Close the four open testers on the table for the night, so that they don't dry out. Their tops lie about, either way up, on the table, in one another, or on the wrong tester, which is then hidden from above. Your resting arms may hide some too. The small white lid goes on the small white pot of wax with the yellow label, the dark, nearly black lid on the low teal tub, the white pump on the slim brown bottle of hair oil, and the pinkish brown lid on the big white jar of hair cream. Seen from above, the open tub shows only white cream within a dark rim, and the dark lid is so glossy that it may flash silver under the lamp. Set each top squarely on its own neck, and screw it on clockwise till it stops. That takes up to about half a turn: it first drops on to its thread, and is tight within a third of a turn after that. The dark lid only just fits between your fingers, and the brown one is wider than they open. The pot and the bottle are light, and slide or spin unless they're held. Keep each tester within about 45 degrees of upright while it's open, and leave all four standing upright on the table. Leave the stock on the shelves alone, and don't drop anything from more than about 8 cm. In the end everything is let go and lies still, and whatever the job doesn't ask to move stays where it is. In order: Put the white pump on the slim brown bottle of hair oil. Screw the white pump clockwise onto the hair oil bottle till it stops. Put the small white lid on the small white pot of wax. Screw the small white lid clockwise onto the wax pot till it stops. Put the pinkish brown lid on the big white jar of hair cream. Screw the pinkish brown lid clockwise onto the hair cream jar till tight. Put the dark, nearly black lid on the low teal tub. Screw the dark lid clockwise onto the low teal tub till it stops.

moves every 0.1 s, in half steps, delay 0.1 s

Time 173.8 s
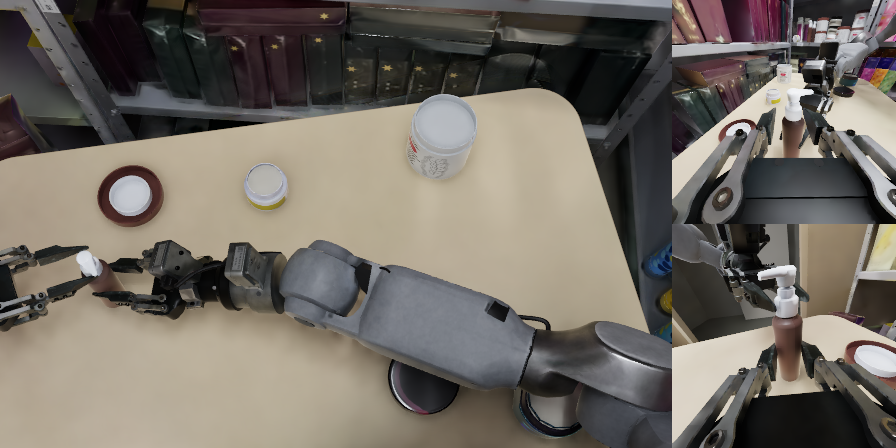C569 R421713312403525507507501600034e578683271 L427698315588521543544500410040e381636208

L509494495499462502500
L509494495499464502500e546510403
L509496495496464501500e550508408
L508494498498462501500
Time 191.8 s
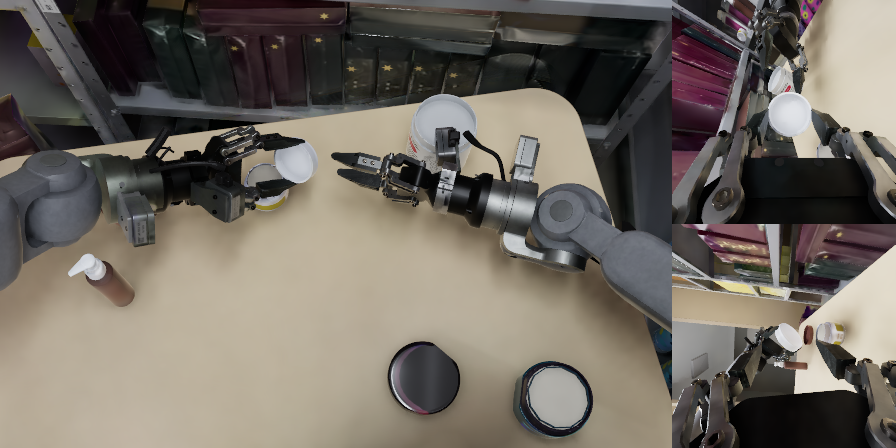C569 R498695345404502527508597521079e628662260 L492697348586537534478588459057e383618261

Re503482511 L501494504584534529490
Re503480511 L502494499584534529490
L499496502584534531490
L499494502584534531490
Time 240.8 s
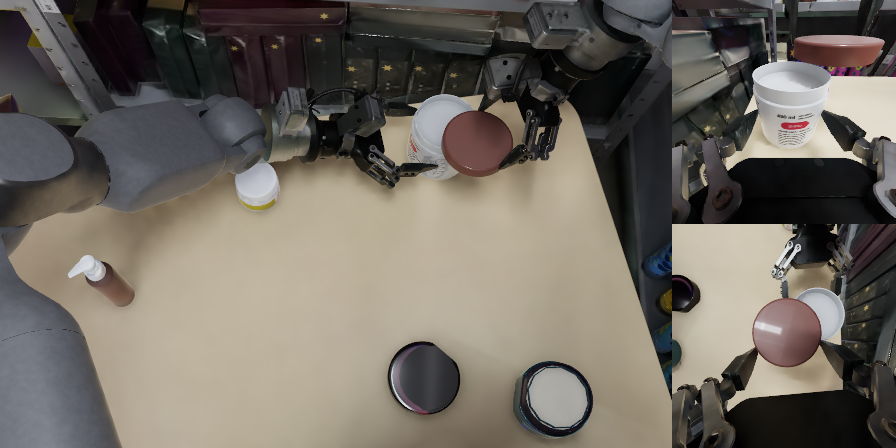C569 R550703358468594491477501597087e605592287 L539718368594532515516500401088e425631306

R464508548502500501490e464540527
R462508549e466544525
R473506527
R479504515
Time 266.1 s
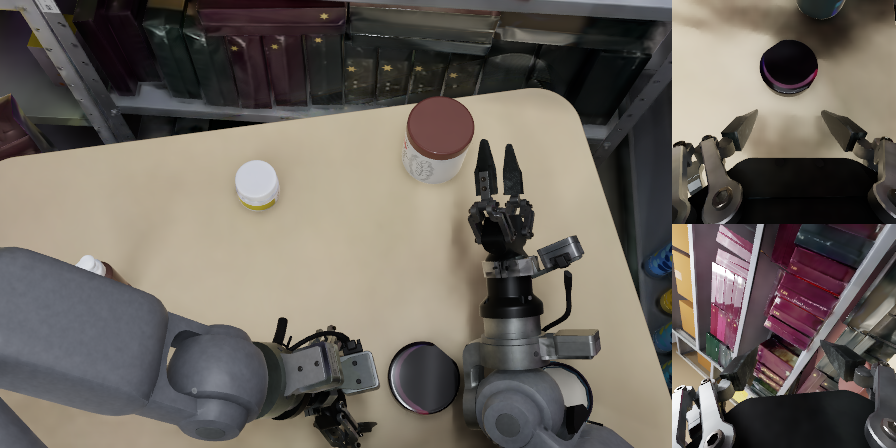C569 R545667340490463592553576537089e617691205 L513724279551585510519500402089e402606289

R544500437500512479500
R528500460500508487500
R525500459500506487500e488486431
R532494445503508480500e481478410
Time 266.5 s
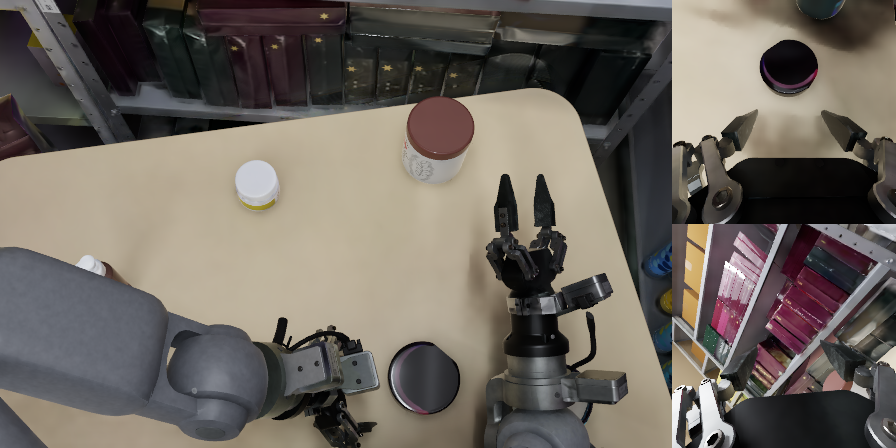C569 R551665328490462592566566534089e617687188 L513724279551585510519500402089e402606289

R543498435500512479500
R526500461500508487500
R523502460500506485500e480474433
R530502445500508479500e474460412
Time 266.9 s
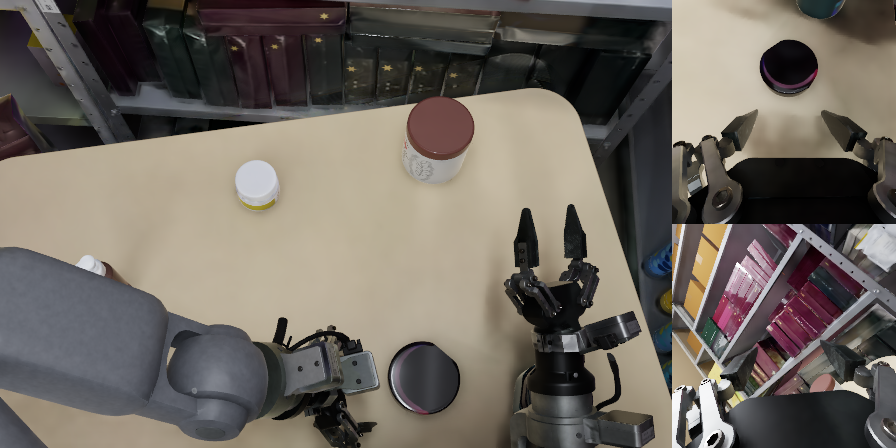C569 R556664320491462592575558531089e616682175 L513724279551585510519500402089e402606289

R537506441498510480500
R534510440496508480500
R533514436495506476500e486432417
R524516447496504480500e466444420
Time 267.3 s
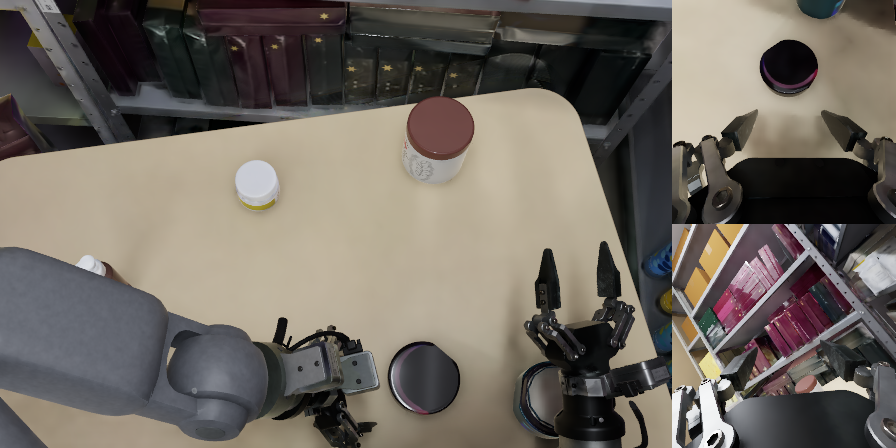C569 R563665306489464593586544527089e613671159 L513724279551585510519500402089e402606289

R531526449492506481500
R528530441491504478500
R519524453492500481500e473440443
R515532458489498483500e461444445
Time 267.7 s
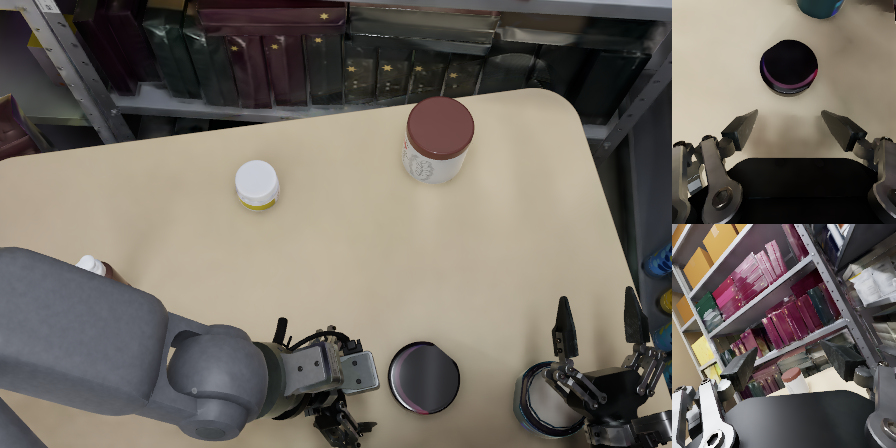C569 R567670296486470594592532524089e610658147 L513724279551585510519500402089e402606289

R525542451485502479500
R515536460489500483500
R510540464487496485500e471454467 L518508505499500502500
R509552460484492482500e464450465 L536516508497500505500
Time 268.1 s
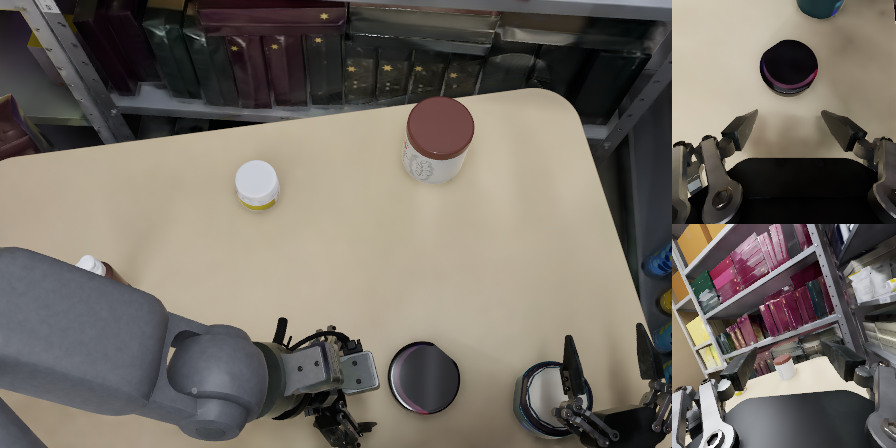C569 R570676289483479596595524522089e606648139 L513725280551586510520500402089e403607290

R517548466485498484500 L538512508
R510552470483496484500 L533510507501502502500
R503560468479494485500 L535512506499500504500
R502558470481494487500e469472480 L533510507
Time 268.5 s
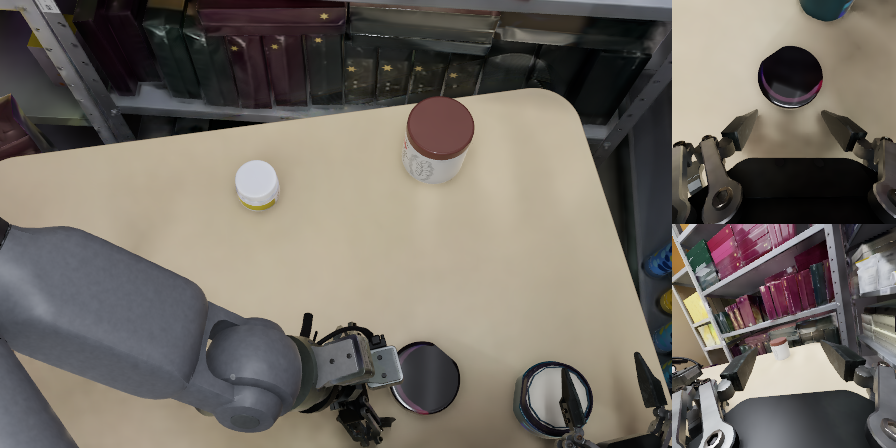C569 R572688281477495597596515523089e601640134 L520728281548587509520500402089e412610298

R502558470481492485500e463480480 L529506506
R508564471478494483500 L524506503501502502500
R506558471480494487500 L521504502
R502560470480494487500 L520502503
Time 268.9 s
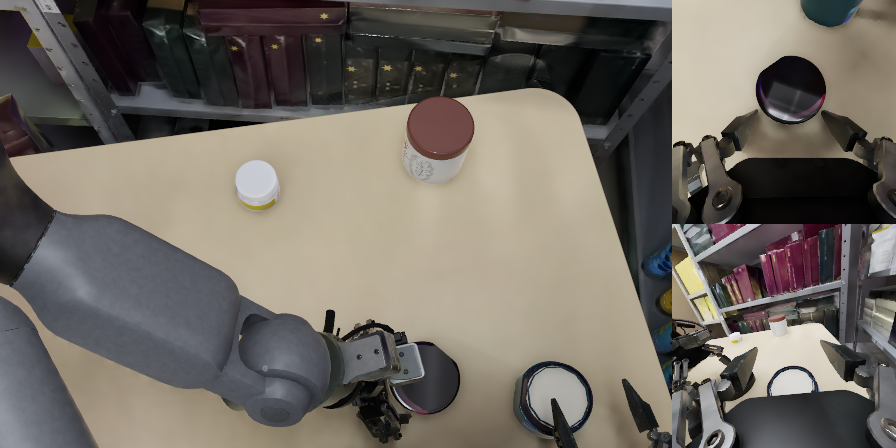C569 R572699276473509596596509526089e598636132 L525729282547588509520500402089e418612303

R500562471479492485500e492486494 L518502503
R500556473481492487500e492490494 L515500502
R504530484489496493500 L511500501
R502526487490496495500 L508500500
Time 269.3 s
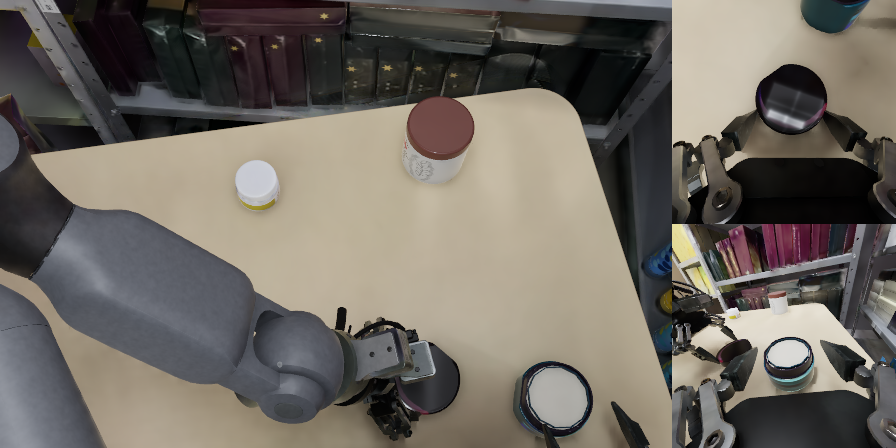C569 R572710271470524592595504530089e597633131 L527729283547588509519500402089e421613305

R500530485490496495500 L508500500
R498526488492496494500 L510500499
R499524490492496494500 L508500500e515496508
R497520490493496496500 L506500500e514494506
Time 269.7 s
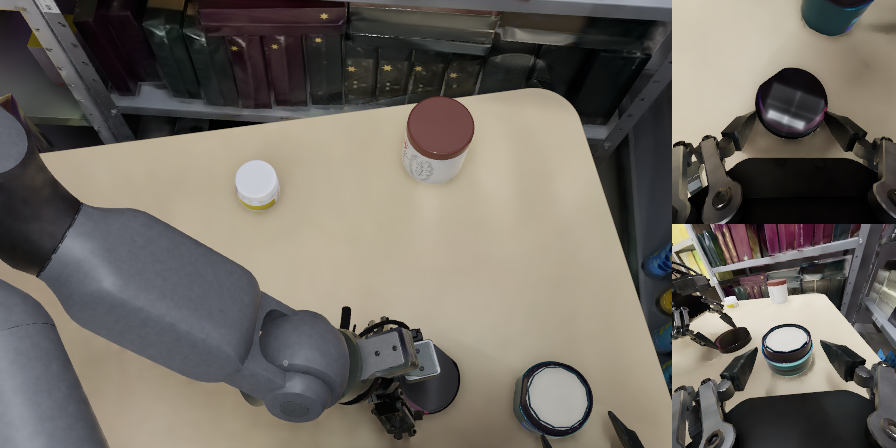C569 R572715268469532590595502532089e598632131 L529730283547588509519500402089e422613305

R498514492495496497500 L504500501
R498512494495498497500
R500514494494498495500 L504500499
R498514494497496497500 L506500500
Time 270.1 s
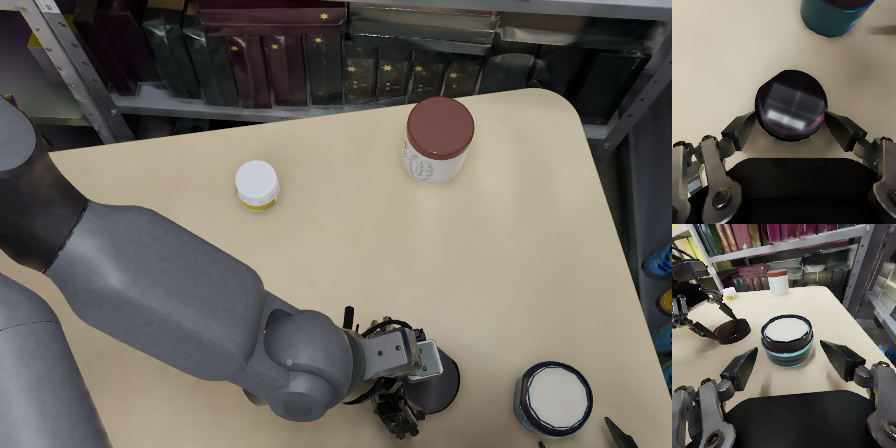C569 R572719267469536588594501533089e599631131 L529730283547588509519500402089e424613306

R498510494 L506500500
R497506497 L504498499
L503498497
R496500501 L503498497
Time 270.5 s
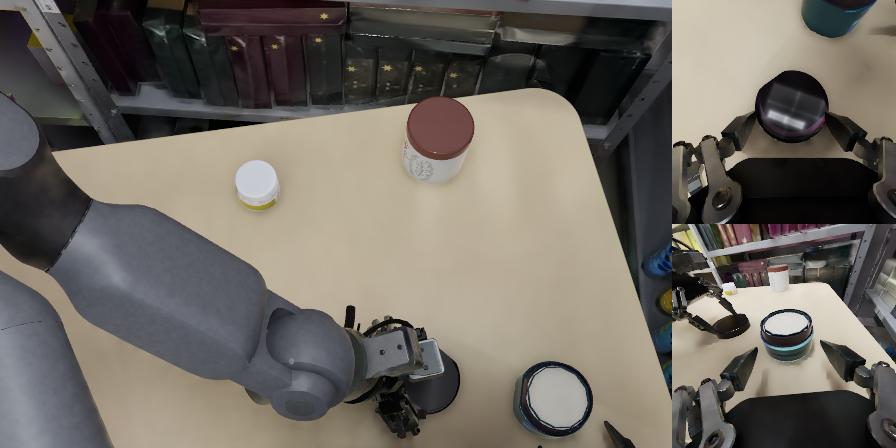C569 R573720266469538587594500534089e599631131 L530730284547588510519500402089e424613306

R496500501 L503498497
R496498501
hold
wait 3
L500500500500500500480
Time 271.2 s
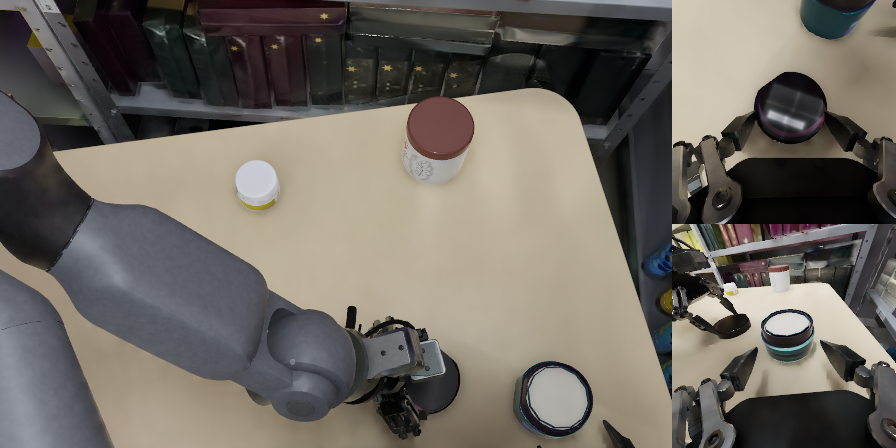C569 R572720266468537587594500534089e599631131 L530730283547588509519500402089e425613306

L500500500500500500480
L500500500500500500485
L500500500500500500487
L500500500500500500487
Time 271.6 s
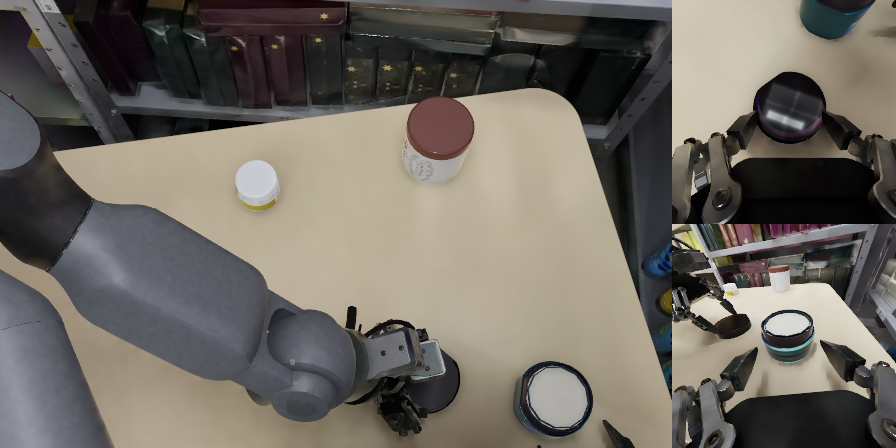C569 R572720266468537587594500534089e600633132 L530730283547588509519500402083e424612306

L500500500500500500487
R493516519 L501470502
R489530539 L502440501
R493522531 L506450505
R496512522 L527462507502496499490
R497516520 L542460506500490500490
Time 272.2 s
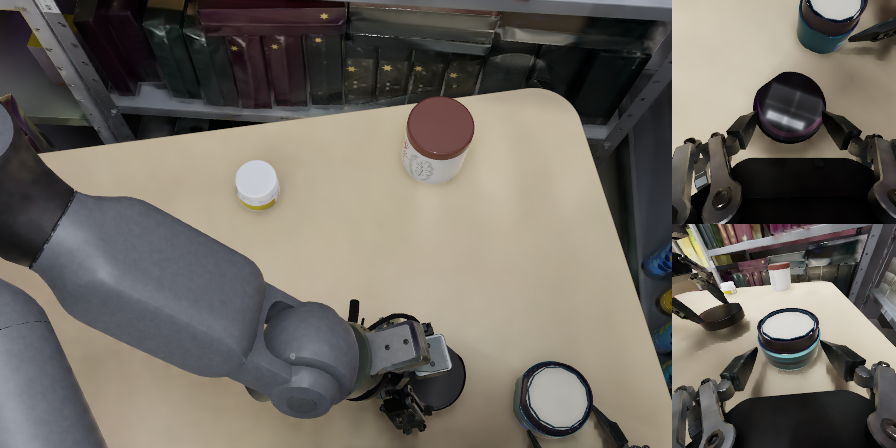C569 R570724271468537587594501535089e600639133 L531722283546588509520500402083e424608306

R500512515 L568460511501490498490
R502506506 L570474512502490499490e580490530
R502504499 L569482513502490499490e579494527
R502504499 L543488512504494499490
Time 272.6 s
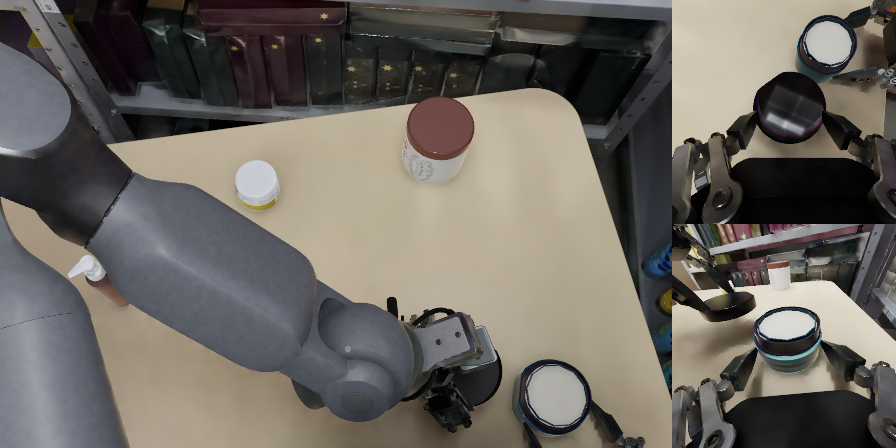C569 R570725274468537587594501535089e600642134 L543716284545588512528499404083e435607310

R502504499498500499490 L536490510501494498490
R502502499498500499490 L533494507499494498490
R502502499499500498491 L536490510501494498490
L527494507
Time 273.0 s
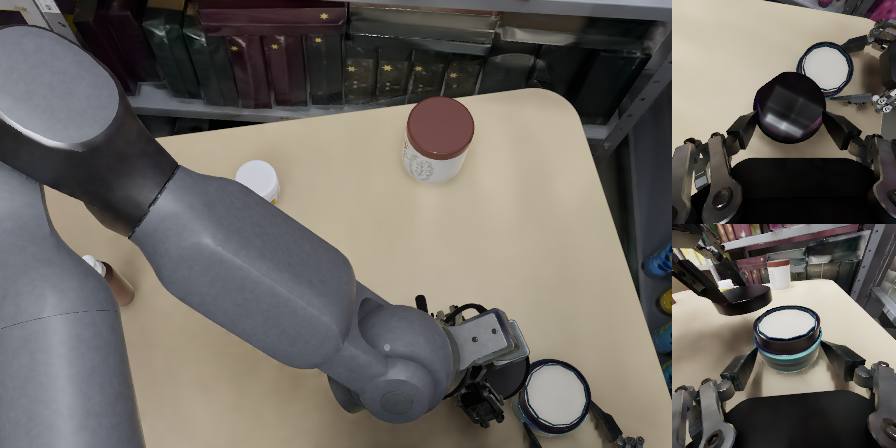C569 R570725274468538587594500535088e600642134 L551714286545588515533500405083e444607313

L523494506500496500490
L519496507
L519496507
L516496506502496499490e507518504
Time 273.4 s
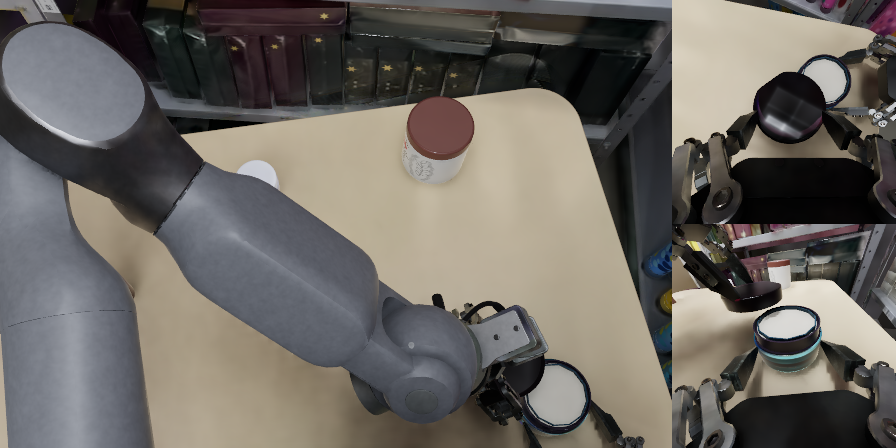C569 R570725274468538587594500535088e600642134 L554713286545588516534500406083e448608314

L514496504e507522504
L515498500
L509498503
L503498503
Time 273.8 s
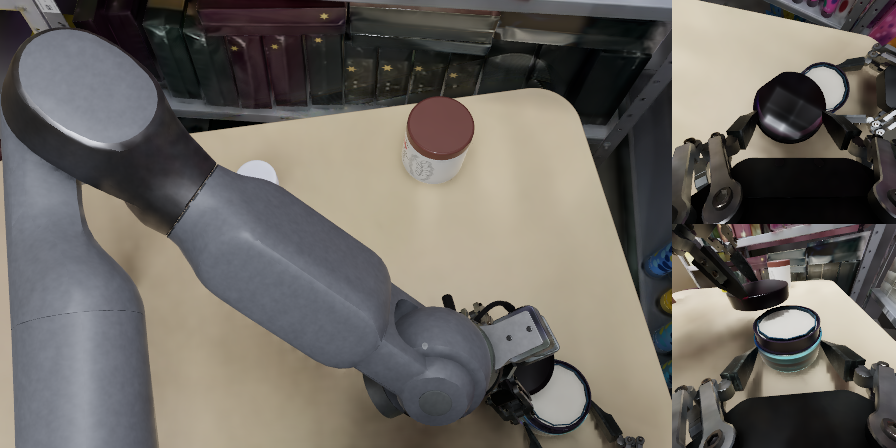C569 R570725274468538587594500535088e600642134 L557713286545588517535500406083e450611315

hold
hold
L521502485
L539504470
L553504459
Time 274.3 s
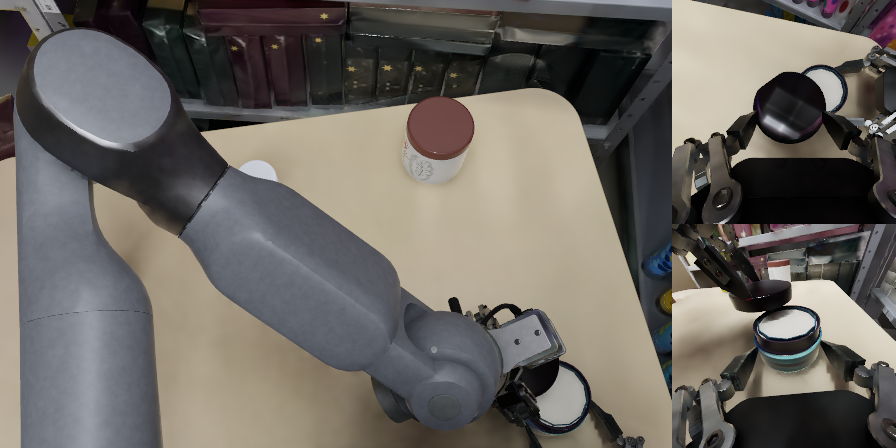C569 R570725274468538587594500535088e600642134 L561713283544588517535501406083e455613315

L550504464e556552504
L532502480e526552503
L525504480
L528502481
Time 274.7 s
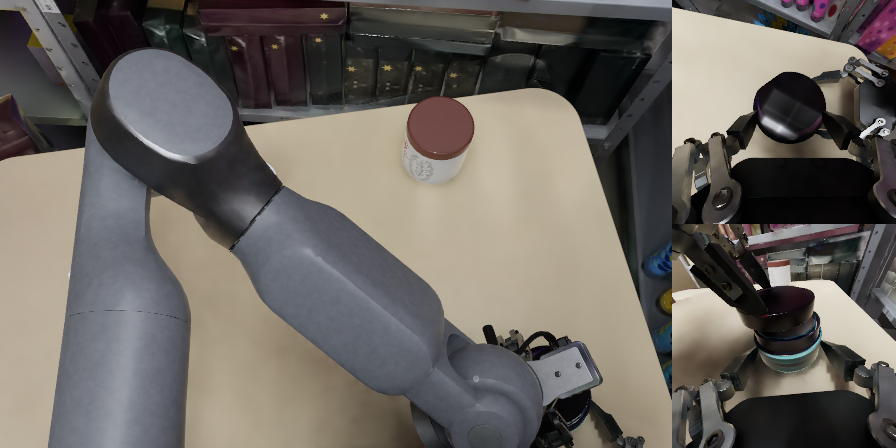C569 R570725274468538587594500535088e600642134 L568714278544588518536501407083e464620316

L521502485
L508508498e502526499
L501514504e493530498
L498518501
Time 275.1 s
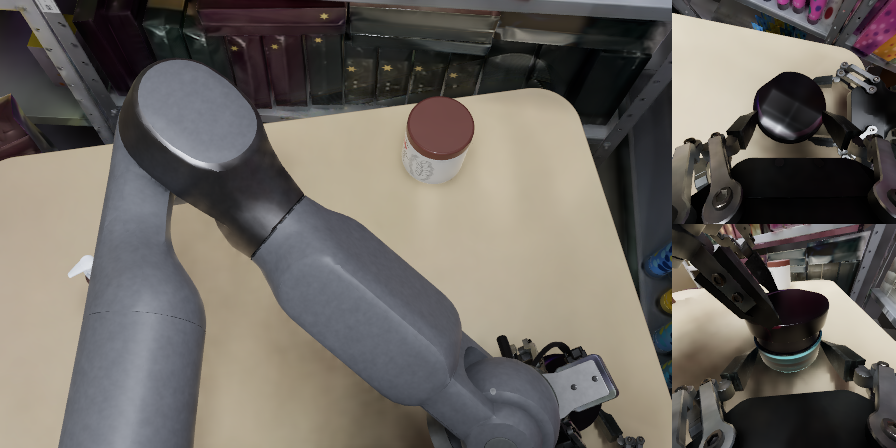C569 R570725274468538587594500535088e600642134 L570715276545588517535501406083e467623316

L499520504
L497516503
L496516499
L498516499
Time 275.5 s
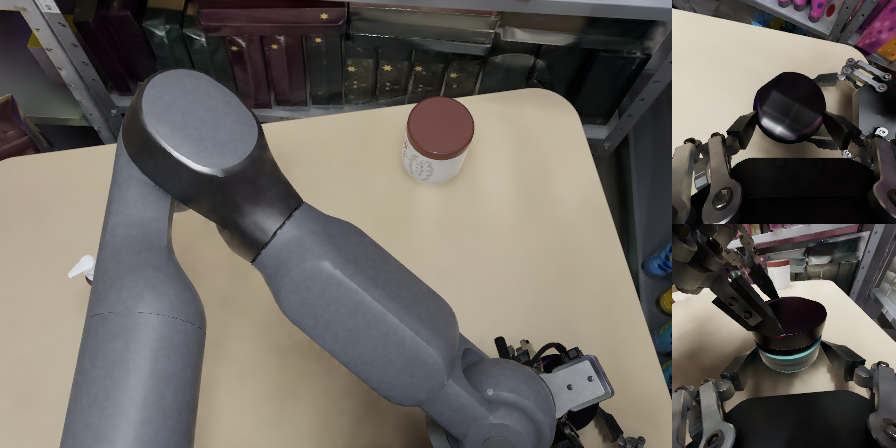C569 R570725274468538587594500535088e600642134 L571717276545588518535501407083e467626316

L498518499
L496512499498516501490
L494512500499532502490
R496498499 L490512501499538502490
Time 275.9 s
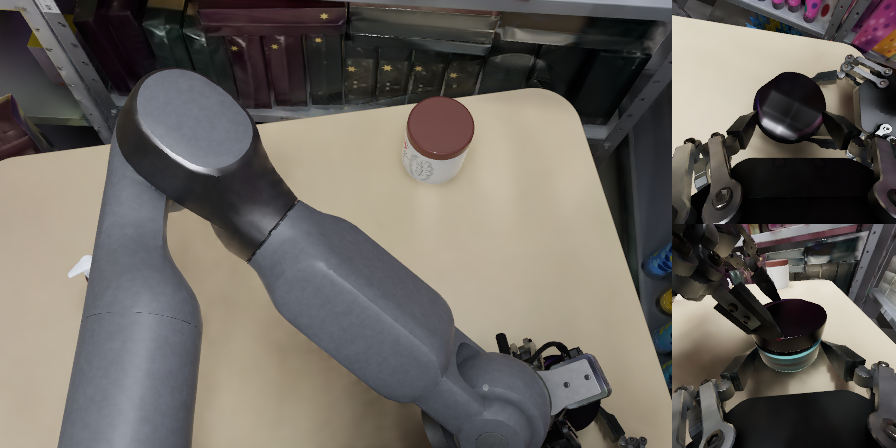C569 R571726274469538587594499534088e600642134 L571718276548587512524500403083e464624316

R496498499 L490512501499538502490
R494500500 L489512503499538504490e492440500
R494500500 L489512503499538504490e504432499
R494498500 L489508505501538504490
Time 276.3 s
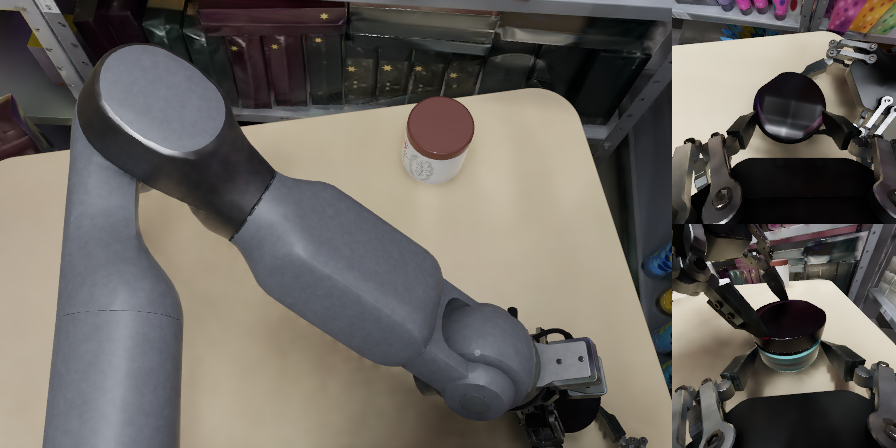C569 R571726274469538587594499534088e600642134 L572719276549587500499500400083e461616316

R494498500 L489506505501538504490
R494500500 L491508505501538504490
R494498500 L492508507499538504490e521454494
R496498499 L492506507499522502490e515466495
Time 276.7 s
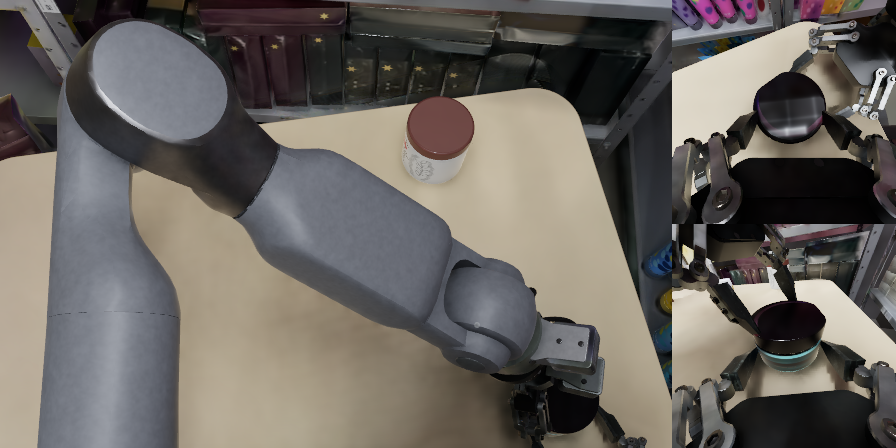C569 R571726273468538587594499534088e600642134 L571719276546587484467500406083e462607315

R496498499 L493504506501506502490
R496498499 L493506504
R496500501 L493506504
L493506504
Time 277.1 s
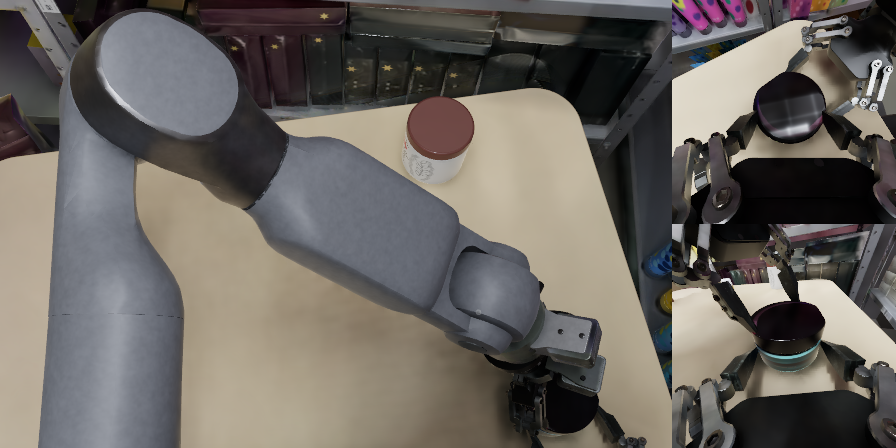C569 R570726273468538587594499534088e600642134 L571719276545587483464500407083e464604315

L493504504
L495502504
L497502503
L497502503
L497502503
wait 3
L501500502500514500490
L501502502500530500490
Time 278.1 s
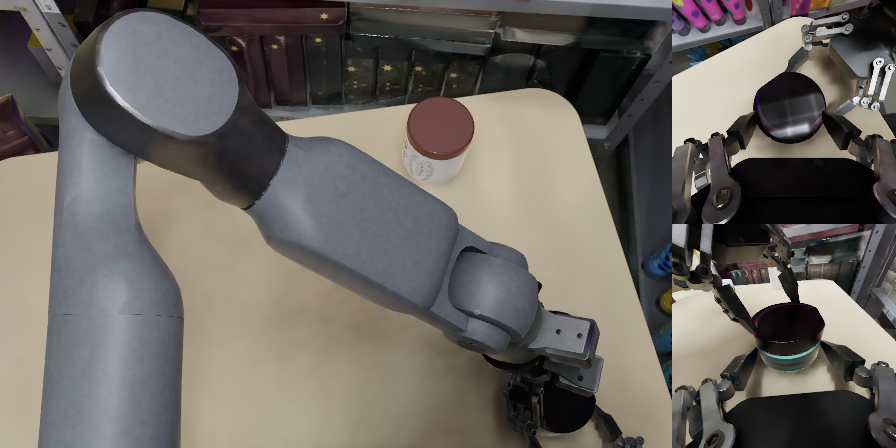C569 R569726273468538587594500535088e600642134 L570720276544588481460500408083e465603314

L504502505500536500490
L504500505500536500490
L506500505500534500490e511518503
L505500503500534500490e508532506
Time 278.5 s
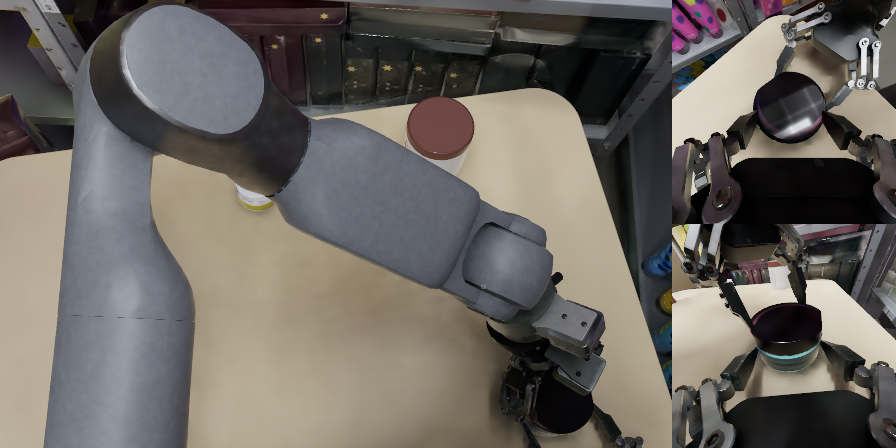C569 R569726273468538587594500535088e600642134 L570720276538588471439500421083e469600314

L507500502498532501490
L507500502500534500490
L507500502500536500490e520530503
L505500503499536498490e514544504
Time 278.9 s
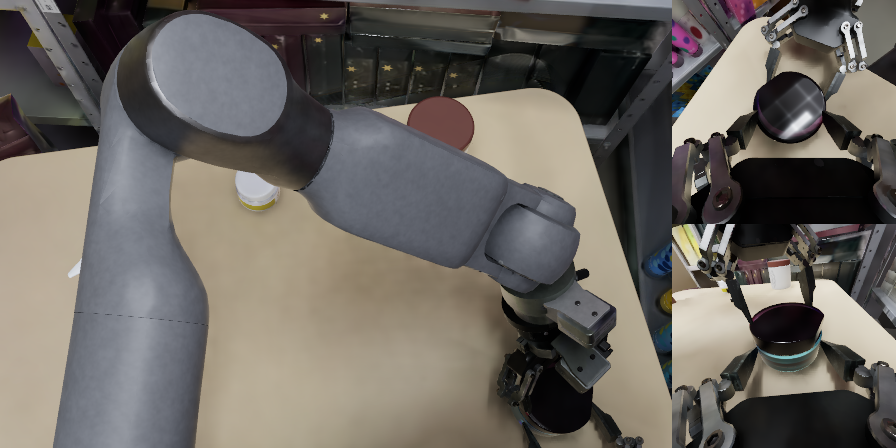C569 R570726273468538587594500535088e600642134 L570720276529588462421500439083e473604314

L507500502498534499490
L507500502500536500490
L507500502500536500490e510576505
L507500502498534499490e501604504
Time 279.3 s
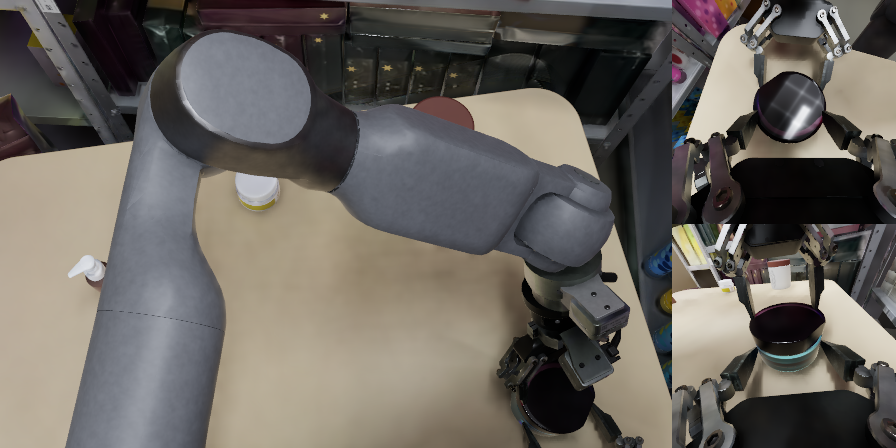C569 R570726274468538587594500535088e600642134 L570720276516588456406500466083e476612315

L507500502498518499490
L505500503
L503500503499500498514
L503500503499500498507e496514499
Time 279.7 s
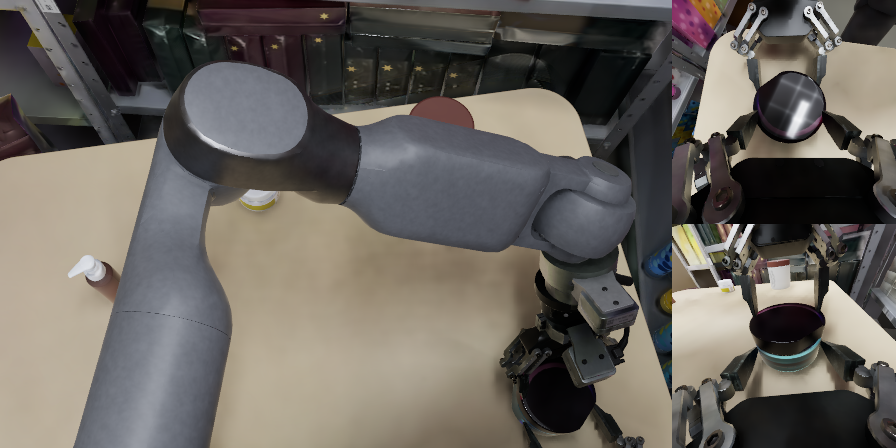C569 R570726274468538587594500535088e600642134 L570720276512588454404499473083e476622315

L502500501499502498505
L506494492
L505496494
L503498495
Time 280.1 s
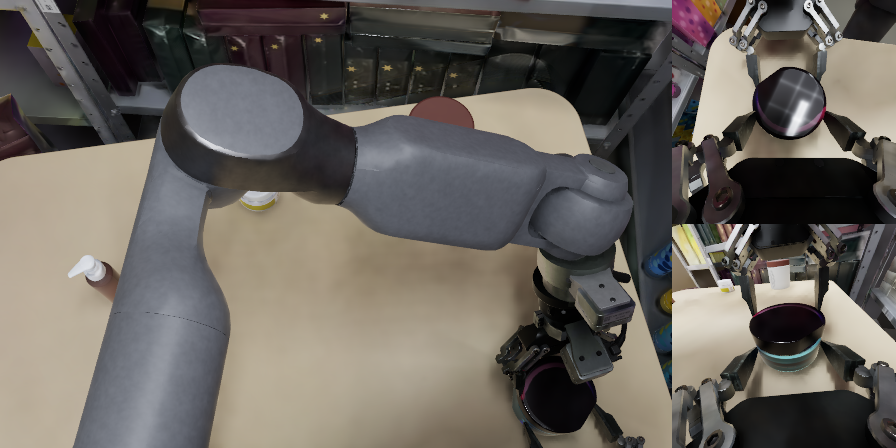C569 R570726274468538587594500535088e600642134 L570720277512588454404500474088e476623315

L503498495
L497500509500484500500
L493500525500466500500
L483502526500460500500
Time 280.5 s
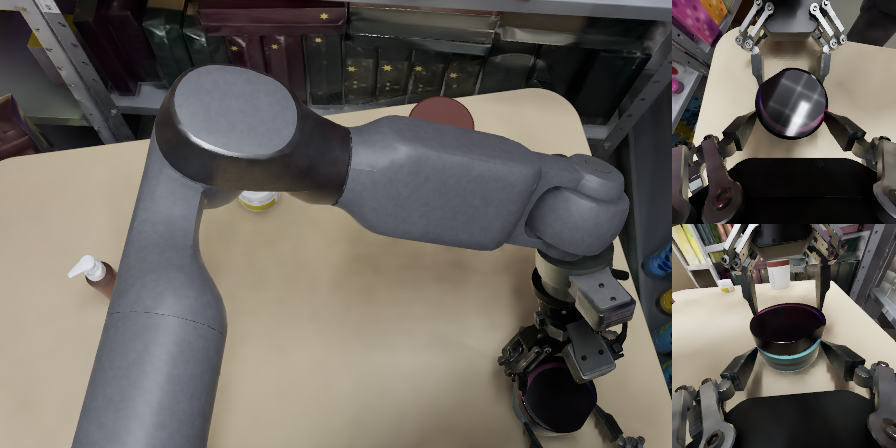C569 R570726274468538587594500535088e600642134 L571720278516588455406500466088e473623315

L481500514500462500500
L482498495498464501500
L486498488498464501500
L489500484499464498500
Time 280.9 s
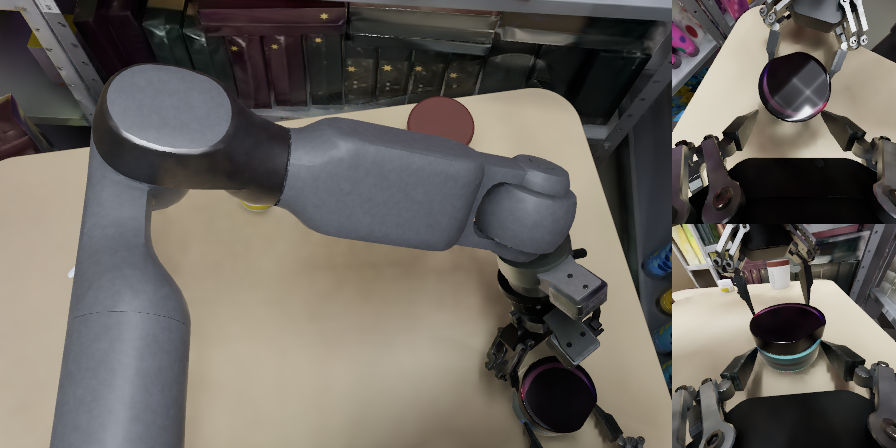C569 R570726274468538587594500535088e600642134 L568720282528588462420500440088e461625316

L489498484499464498500
L490498482498464501500e466490498
L493498483498464501500e474484497
L485502492502464501500
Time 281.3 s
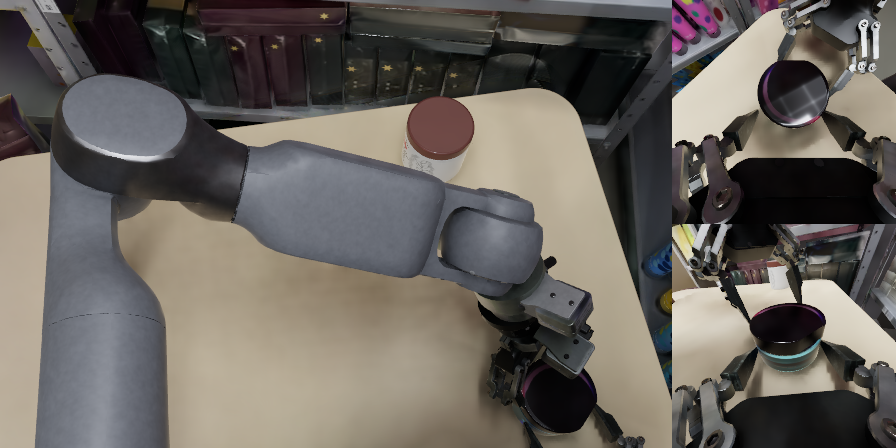C569 R570726274468538587594500535088e600642134 L567720280539588473443500418088e452627315

L486502489500462500500
L497500476498464499500e499466502
L497502482501464502500e514456506
L500502485503470503500
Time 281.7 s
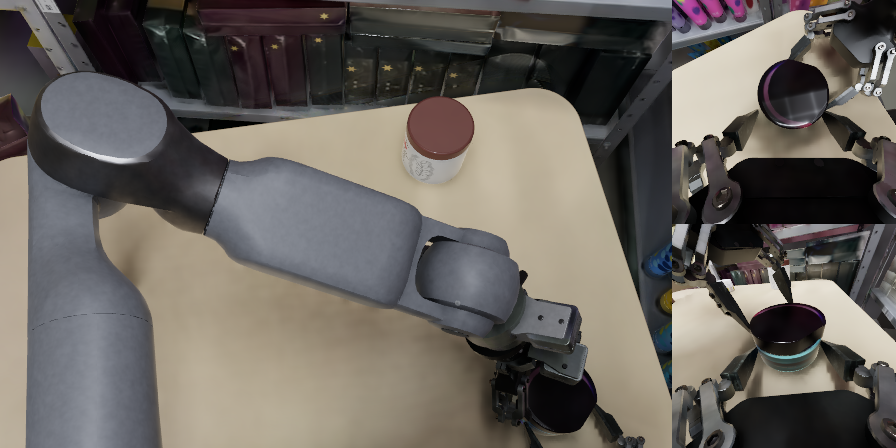C569 R570726274468538587594500535088e600642134 L567720278546588485470499405088e449625314

L504502486502476501500
L510500484500478500500e521498502
L507500489500488500500e522476504
L505500496
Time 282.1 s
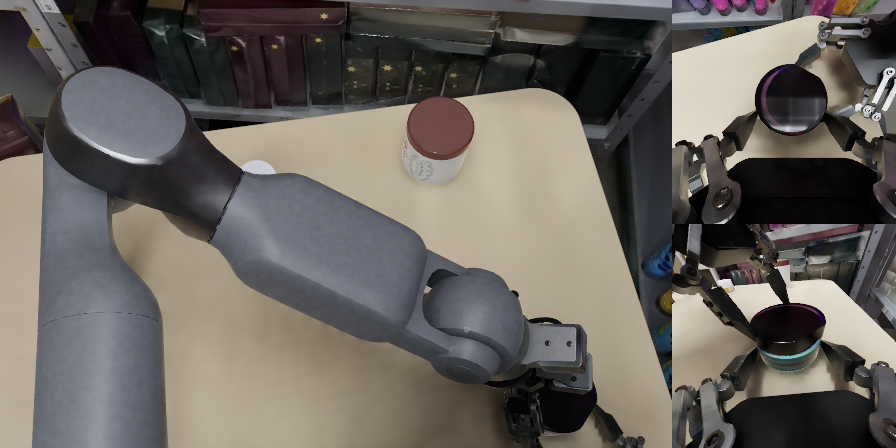C569 R570726274468538587594500535088e600642134 L569720276547588492485500401088e453623315

L507502502
L511502501e532454503
L507502502e526454503
L497502505
